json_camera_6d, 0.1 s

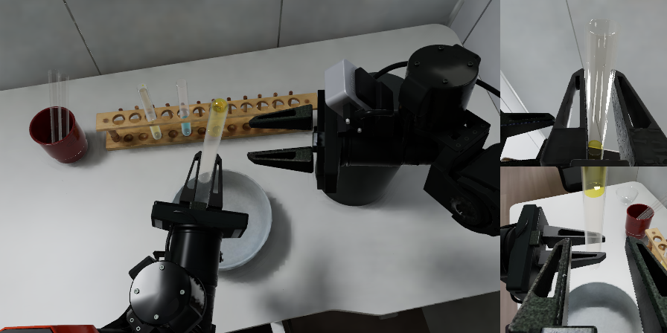R 10 -30 475, -98 0 17, 8 -89 44, 35. L -53 -5 534, 9 -91 40, -98 -15 -13, 17. Camera 756, 0 -44 -90
{"right": {"position": [0.010, -0.030, 0.475], "rotation": [-0.154, -0.452, -0.879, 0.080, -0.892, 0.445], "gripper": 0.035}, "left": {"position": [-0.053, -0.005, 0.534], "rotation": [-0.181, 0.384, 0.906, -0.980, -0.151, -0.131], "gripper": 0.017}}

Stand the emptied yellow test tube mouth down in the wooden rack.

{"right": {"position": [-0.011, -0.028, 0.479], "rotation": [-0.156, -0.453, -0.878, 0.082, -0.891, 0.446], "gripper": 0.036}, "left": {"position": [-0.053, -0.005, 0.534], "rotation": [-0.181, 0.385, 0.905, -0.980, -0.151, -0.132], "gripper": 0.002}}
